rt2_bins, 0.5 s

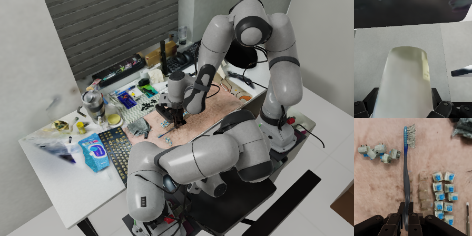R 330 -35 32, 0 1 -100, 100 -2 0, 9. L 195 52 -80, 85 -6 -53, 9 100 1, 80. Camera -364 530 1176, 49 -40 -77, -63 -78 0

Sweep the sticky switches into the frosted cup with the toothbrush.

0 116 127 127 128 128 128 255 128 128 128 128 128 128 141
